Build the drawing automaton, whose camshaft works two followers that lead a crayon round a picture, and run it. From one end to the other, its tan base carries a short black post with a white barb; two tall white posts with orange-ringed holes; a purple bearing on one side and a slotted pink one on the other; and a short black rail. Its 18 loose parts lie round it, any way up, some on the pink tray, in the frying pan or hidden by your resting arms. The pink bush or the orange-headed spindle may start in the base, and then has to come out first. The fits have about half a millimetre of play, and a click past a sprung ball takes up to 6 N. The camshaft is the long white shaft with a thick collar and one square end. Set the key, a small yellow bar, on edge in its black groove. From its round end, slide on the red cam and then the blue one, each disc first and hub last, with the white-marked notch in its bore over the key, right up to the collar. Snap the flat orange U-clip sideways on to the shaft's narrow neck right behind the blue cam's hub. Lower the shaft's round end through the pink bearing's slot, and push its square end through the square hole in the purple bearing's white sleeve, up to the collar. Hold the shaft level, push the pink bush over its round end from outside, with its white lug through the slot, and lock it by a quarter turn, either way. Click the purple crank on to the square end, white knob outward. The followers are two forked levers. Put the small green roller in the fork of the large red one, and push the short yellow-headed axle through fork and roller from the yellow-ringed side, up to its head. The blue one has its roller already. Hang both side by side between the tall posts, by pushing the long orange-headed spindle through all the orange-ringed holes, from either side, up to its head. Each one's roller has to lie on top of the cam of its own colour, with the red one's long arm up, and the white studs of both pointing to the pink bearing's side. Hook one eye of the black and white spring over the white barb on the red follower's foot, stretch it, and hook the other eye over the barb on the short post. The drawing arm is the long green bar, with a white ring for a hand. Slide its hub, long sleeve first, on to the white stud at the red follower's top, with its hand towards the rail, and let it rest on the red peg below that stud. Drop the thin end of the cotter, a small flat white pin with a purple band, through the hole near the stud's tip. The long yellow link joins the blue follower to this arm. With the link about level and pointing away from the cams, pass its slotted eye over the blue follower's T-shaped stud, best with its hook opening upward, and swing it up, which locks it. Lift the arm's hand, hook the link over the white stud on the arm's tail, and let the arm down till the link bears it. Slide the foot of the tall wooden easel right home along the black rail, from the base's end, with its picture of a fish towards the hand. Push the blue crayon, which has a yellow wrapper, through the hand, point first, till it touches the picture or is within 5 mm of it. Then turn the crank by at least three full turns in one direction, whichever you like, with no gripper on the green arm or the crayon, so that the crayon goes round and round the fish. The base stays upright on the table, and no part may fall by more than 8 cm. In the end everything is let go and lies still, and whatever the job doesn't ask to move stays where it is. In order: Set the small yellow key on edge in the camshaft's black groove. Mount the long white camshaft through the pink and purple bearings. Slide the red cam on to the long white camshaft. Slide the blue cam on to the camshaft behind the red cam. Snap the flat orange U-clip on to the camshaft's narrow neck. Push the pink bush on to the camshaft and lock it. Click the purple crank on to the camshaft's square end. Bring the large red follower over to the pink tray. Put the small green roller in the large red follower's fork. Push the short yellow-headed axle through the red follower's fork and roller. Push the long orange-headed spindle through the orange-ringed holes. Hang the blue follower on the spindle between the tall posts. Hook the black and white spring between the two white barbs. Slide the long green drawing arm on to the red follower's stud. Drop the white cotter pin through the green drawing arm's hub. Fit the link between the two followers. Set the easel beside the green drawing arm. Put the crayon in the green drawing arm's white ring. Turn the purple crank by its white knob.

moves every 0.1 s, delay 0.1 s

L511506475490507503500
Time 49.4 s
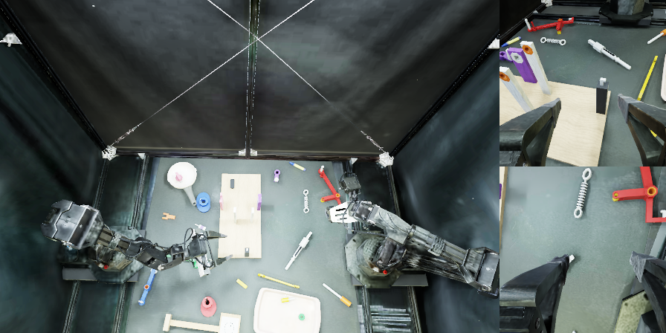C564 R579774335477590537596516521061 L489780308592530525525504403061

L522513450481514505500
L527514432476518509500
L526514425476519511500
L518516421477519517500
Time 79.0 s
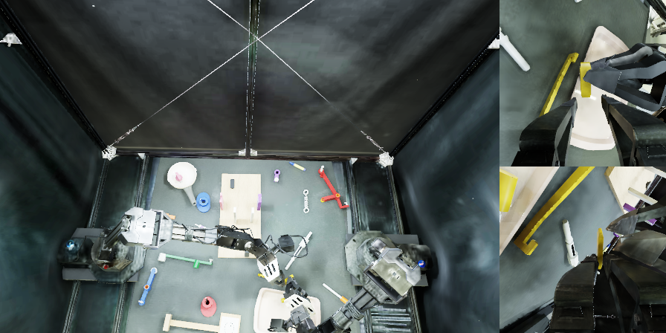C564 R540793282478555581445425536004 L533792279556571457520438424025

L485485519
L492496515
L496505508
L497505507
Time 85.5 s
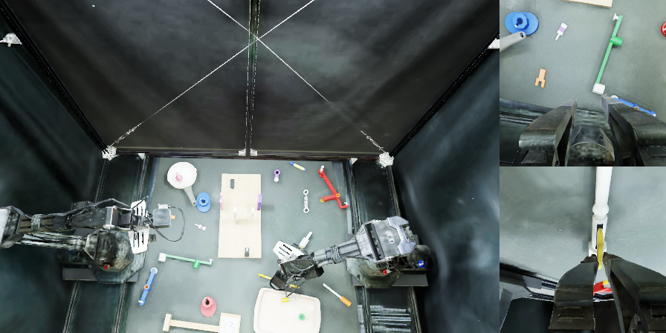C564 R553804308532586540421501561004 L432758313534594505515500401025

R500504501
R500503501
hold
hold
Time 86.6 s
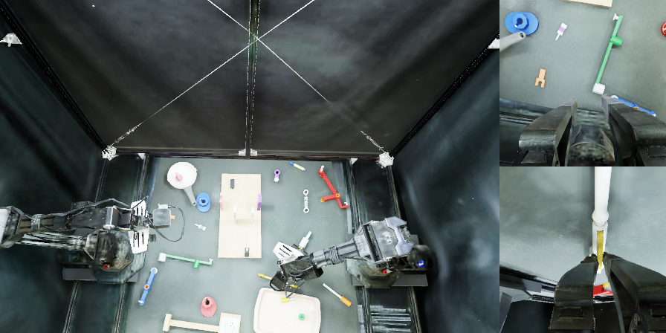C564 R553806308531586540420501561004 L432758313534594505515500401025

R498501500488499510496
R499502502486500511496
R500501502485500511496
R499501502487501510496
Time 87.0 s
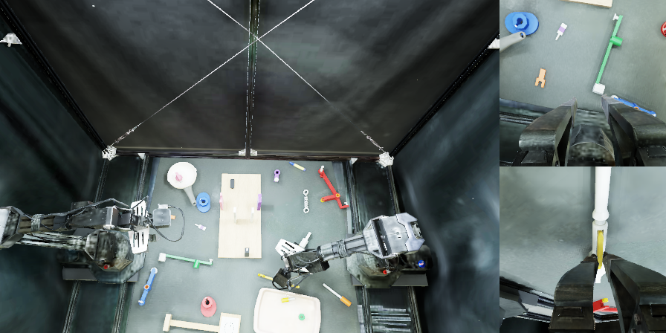C564 R553807308522593528419501559004 L432758313534594505515500401025

R500501502489501509496
R499501501490501508496
R500501501491501508496
R500501501491501507496
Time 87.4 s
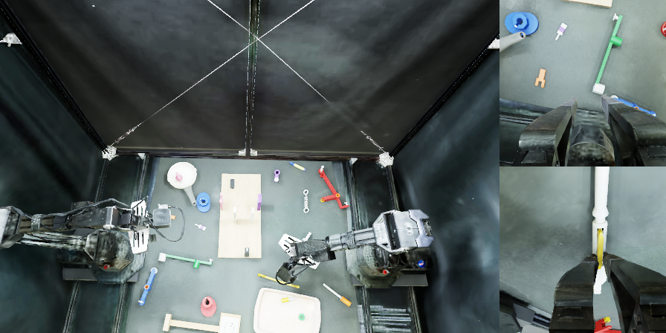C564 R553808308513598515419501559004 L432758313534594505515500401025

R500501502491501507496
R499500502494501505496
R500501501497501503496
hold
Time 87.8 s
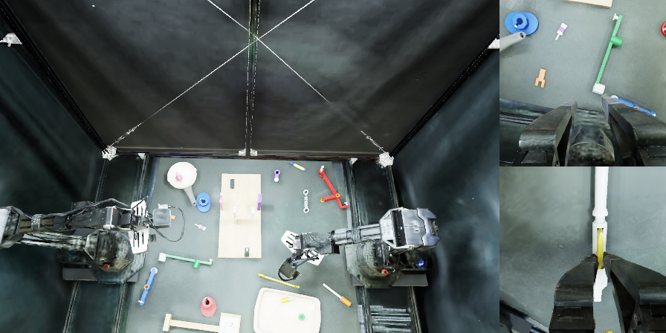C564 R553808309506600507420501560004 L432758313534594505515500401025

hold
hold
hold
hold
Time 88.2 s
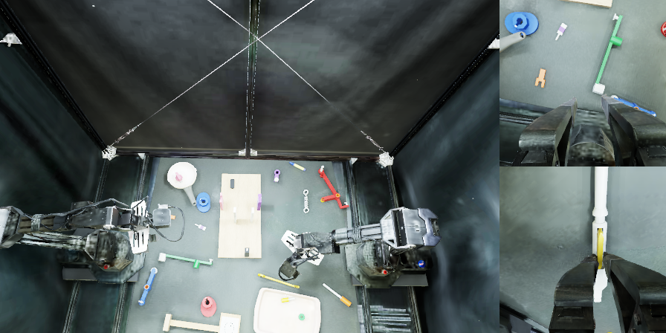C564 R553808309505600506420500560004 L432758313534594505515500401025

R500500501500500500514
R501501501500500500506
R499491500
R499482499
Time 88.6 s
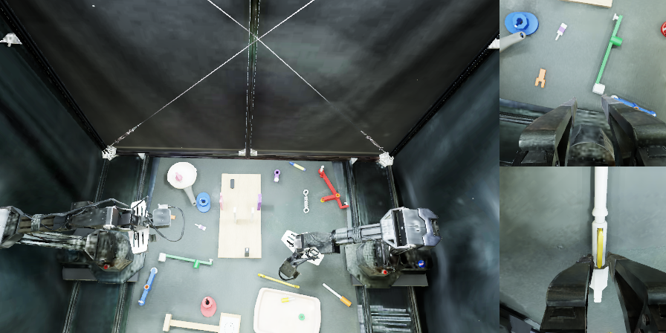C564 R553808309505600506420500560011 L432758313534594505515500401025

R497469497
R493460497
R492470497
R494483497
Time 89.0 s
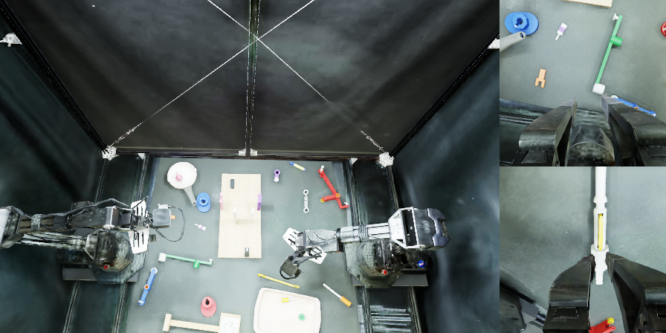C564 R554800309507600506421502561010 L432758313534594505515500401025

R493491498
R494493498
R493493498
R494494498
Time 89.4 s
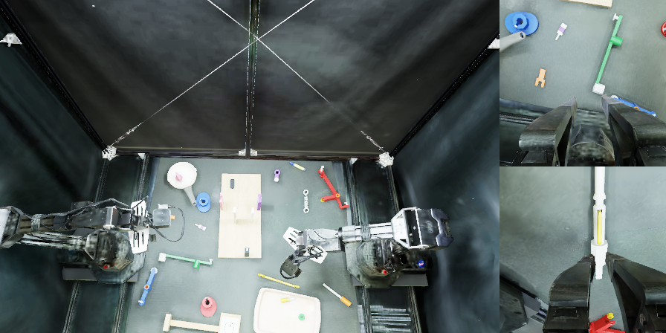C564 R554798309507600506421502561010 L432758313534594505515500401025

R494496498
R496497499
R498498499
hold
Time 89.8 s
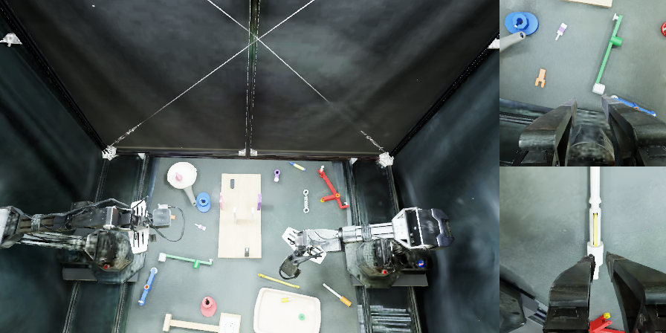C564 R552797308505600507420500560010 L432758313534594505515500401025

hold
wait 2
R511505515499500501530
R522509529498500502530
R521509526499501501519
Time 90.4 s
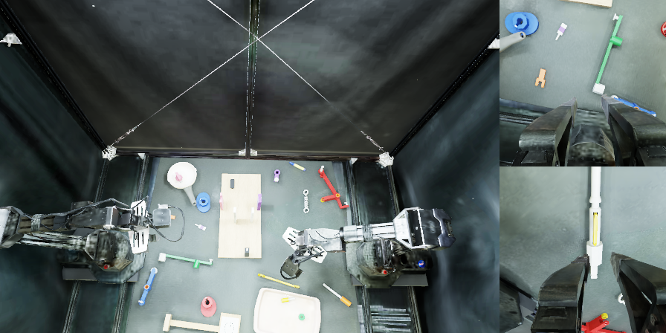C564 R553797310504600506419499558028 L432758313534594505515500401025

R514507514
R508505502
R506504501
R507504501
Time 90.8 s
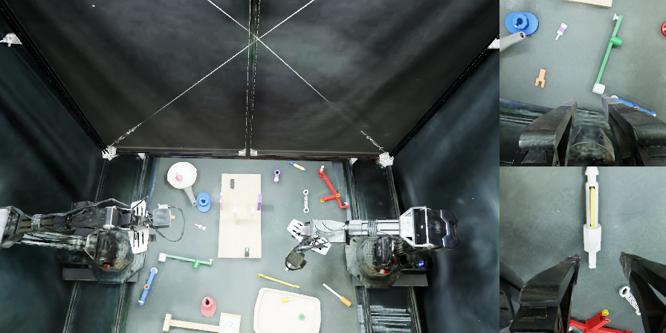C564 R556798315502600505419498559039 L432758313534594505515500401025

R507504501
R505503501
R503502500
R501501501
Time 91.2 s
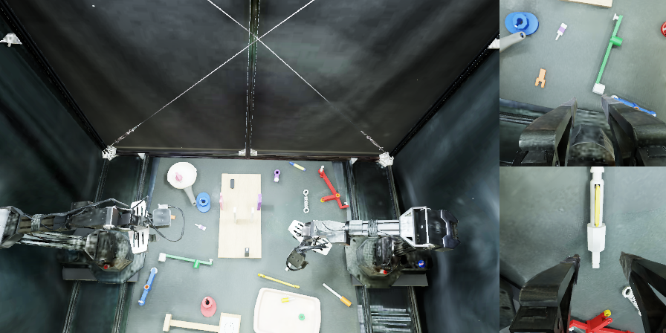C564 R558799315503600505419500559039 L432758313534594505515500401025

R501501501
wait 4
R501511502
R501522502
R501527502
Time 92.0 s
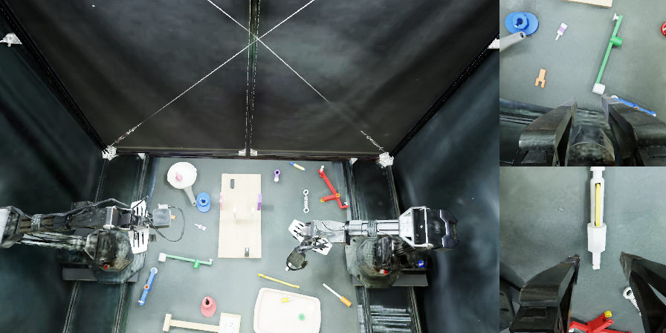C564 R558801315503600505420499559039 L432758313534594505515500401025

R501526501
R501521501
R501517502
R500512501
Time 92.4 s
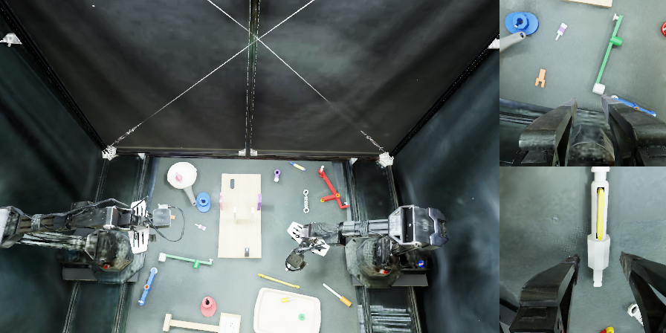C564 R558809316503600505419499559039 L432758313534594505515500401025

R501509500
R501505499
R501504500
R501502500
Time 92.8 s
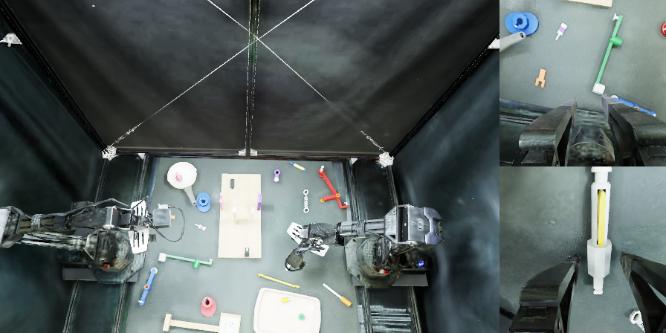C564 R558811316503600505419499559039 L432758313534594505515500401025

R501502500
hold
hold
hold
hold
